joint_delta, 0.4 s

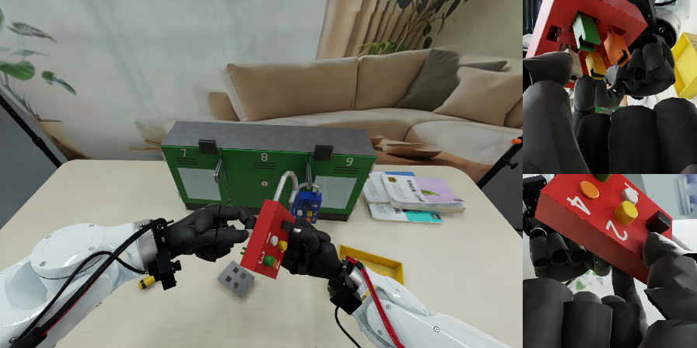R joints -74 -43 32 -95 90 -21 33, 367 -43 287, 9 36 93, -45 -81 36, 22, tips -4 -137 189, -3 -165 188, -20 -127 109, -5 -129 101, 11 -124 92. L joints 81 -42 -58 -116 -50 16 -18, 354 12 301, -15 -88 45, 48 -47 -74, 8, tips -16 129 185, -21 147 179, -34 122 110, -15 126 104, -3 128 97. Camera 161 -12 613, 71 1 -70, 0 -100 -1

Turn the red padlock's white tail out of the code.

R538507496504423487485478i500500500 L428520509529455626424509t500500500i499501501
